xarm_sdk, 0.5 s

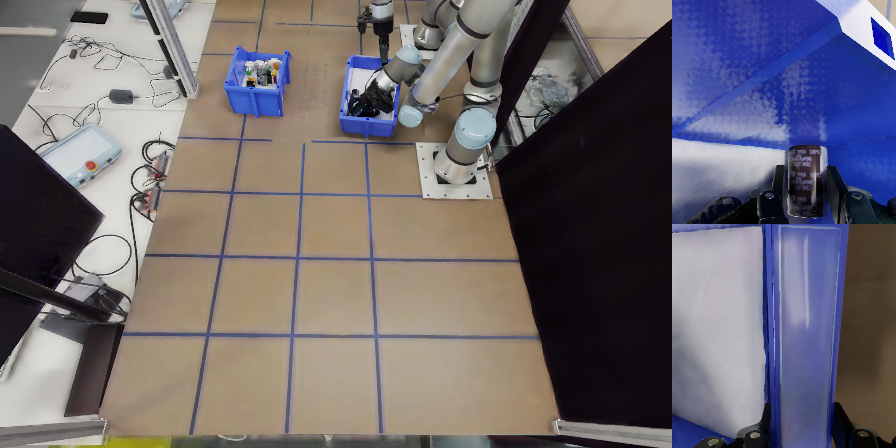R 240 -59 134, -20 18 -96, -15 -98 -15, 42. L 371 182 61, 57 17 -80, 80 9 59, 31. Camera 461 1137 1031, -3 -47 -88, -100 0 3
right.set_servo_cartesian([240.3, -58.7, 133.5, -171.0, 12.7, -6.5])
right.set_gripper_position(404)
left.set_servo_cartesian([371.3, 182.0, 61.2, 143.5, -5.0, 99.9])
left.set_gripper_position(304)

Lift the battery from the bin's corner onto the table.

right.set_servo_cartesian([239.9, -58.8, 133.4, -171.0, 12.7, -6.4])
right.set_gripper_position(13)
left.set_servo_cartesian([368.6, 181.3, 69.3, 143.5, -5.1, 99.9])
left.set_gripper_position(0)
